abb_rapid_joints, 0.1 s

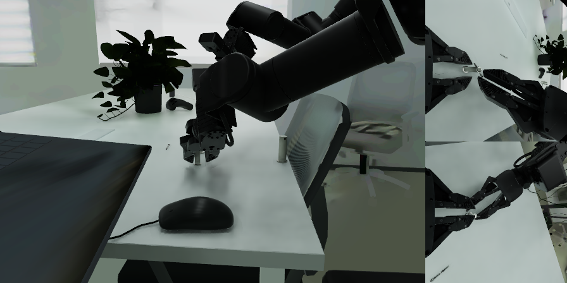R joints -39 -19 49 -94 -20 64 24, 507 46 81, 29 52 -80, 87 -49 -1, 16. L joints -44 33 -67 -60 30 -1 -43, 514 70 25, 21 -79 -57, -96 -26 1, 32. Camera 399 873 258, 10 -97 -24, -99 -10 0
T_ROB_R: MoveAbsJ [-39.5,-18.7,49.2,-94.2,-20.3,64.5,23.9], vmax, fine, tool0;
T_ROB_R: g_MoveTo 15.7;
T_ROB_L: MoveAbsJ [-43.6,33.4,-66.5,-59.7,29.9,-1.5,-43.2], vmax, fine, tool0;
T_ROB_L: g_MoveTo 31.5;

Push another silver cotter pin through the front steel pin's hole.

T_ROB_R: MoveAbsJ [-40.0,-21.3,46.5,-101.7,-22.6,70.5,24.0], vmax, fine, tool0;
T_ROB_R: g_MoveTo 16.3;
T_ROB_L: MoveAbsJ [-43.5,39.0,-65.8,-66.7,31.6,0.5,-43.6], vmax, fine, tool0;
T_ROB_L: g_MoveTo 31.0;
